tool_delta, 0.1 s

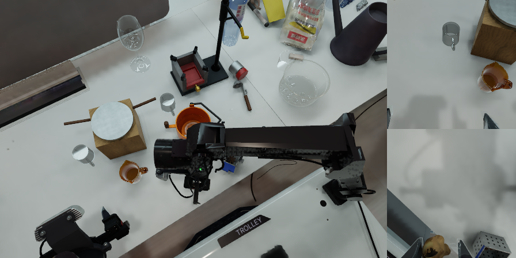R 17 657 133, -1 100 0, 11 0 99, 23. L -226 563 11, -40 63 66, 86 0 52, 77. Camera 771, 0 93 37, 100 -1 0

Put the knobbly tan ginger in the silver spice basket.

R455552497500500517489 L500500500500500500501
